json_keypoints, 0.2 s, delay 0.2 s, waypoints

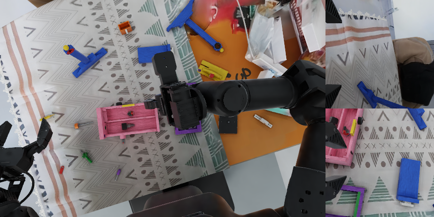R 295 -58 104, 13 21 -97, -3 -98 -22, 55. L 369 356 122, 78 -18 -60, -23 -97 -2, 108. Camera 271 -55 808, -1 -1 -100, -31 -95 1
{"right": {"points": [279.5, -83.3, 220.7, 296.3, -21.7, 112.5, 294.1, -94.4, 96.4]}, "left": {"points": [275.3, 376.6, 194.0, 354.6, 293.4, 121.4, 384.0, 417.8, 123.5]}}

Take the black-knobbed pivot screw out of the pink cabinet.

{"right": {"points": [282.2, -22.7, 213.8, 282.3, 32.7, 103.5, 276.5, -23.3, 90.5]}}
